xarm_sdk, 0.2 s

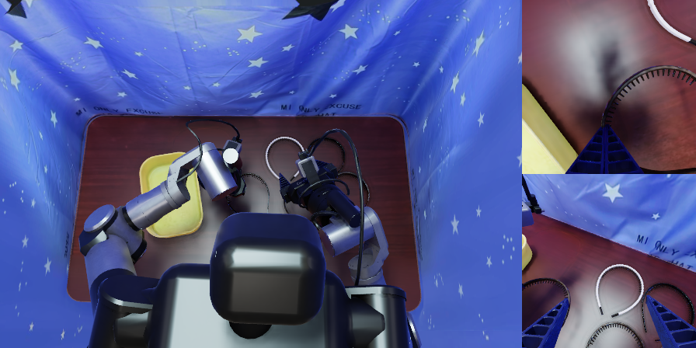R 393 -96 187, 73 42 -55, 51 -86 1, 85. L 366 88 81, 20 -7 -98, -31 -95 0, 3. Camera -12 -23 1339, 32 1 -95, 3 -100 0
right.set_servo_cartesian([393.4, -96.1, 187.2, 178.6, -56.8, 31.7])
right.set_gripper_position(700)
left.set_servo_cartesian([366.5, 88.3, 81.0, 180.0, -12.1, -18.2])
left.set_gripper_position(21)

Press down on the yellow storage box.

right.set_servo_cartesian([371.2, -40.3, 167.1, 179.4, -57.1, 40.5])
right.set_gripper_position(639)
left.set_servo_cartesian([372.9, 131.1, 94.5, 180.0, -12.0, -24.2])
left.set_gripper_position(0)
